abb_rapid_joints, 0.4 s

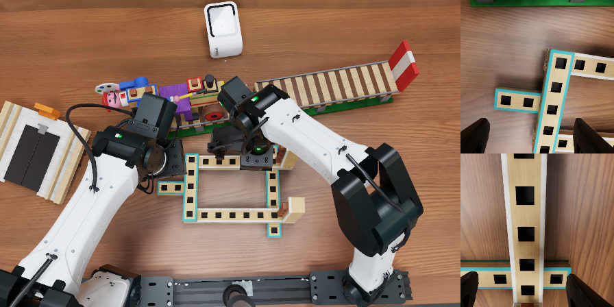R joints 36 112 82 -63 -1 -50, 289 -38 77, -1 0 -100, 100 -7 -1, 57. L joints -19 79 58 -57 1 -28, 256 152 141, 20 -11 -97, 11 -98 13, 56. Camera 22 33 910, 31 -2 -95, -3 -100 1
T_ROB_R: MoveAbsJ [36.3,111.9,81.9,-62.6,-0.8,-49.6], vmax, fine, tool0;
T_ROB_R: g_MoveTo 57.3;
T_ROB_L: MoveAbsJ [-18.6,78.6,57.9,-56.9,1.1,-27.6], vmax, fine, tool0;
T_ROB_L: g_MoveTo 56.4;

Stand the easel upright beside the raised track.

T_ROB_R: MoveAbsJ [36.9,113.2,80.7,-60.7,0.7,-50.0], vmax, fine, tool0;
T_ROB_R: g_MoveTo 57.6;
T_ROB_L: g_MoveTo 57.4;
